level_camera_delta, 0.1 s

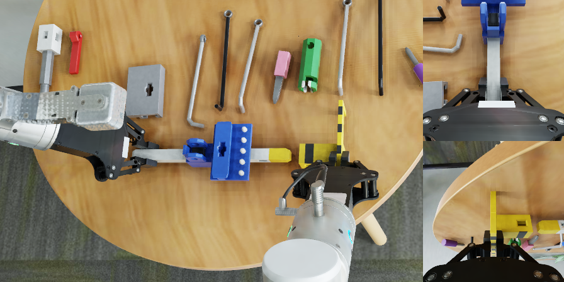R -57 678 187, 6 77 63, -100 0 9, 5. L -300 697 224, 51 86 -4, -8 1 -100, 14. Camera 715, -28 91 31, 96 29 0

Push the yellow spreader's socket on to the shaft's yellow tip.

R500500500500500500495 L505501498500500500486
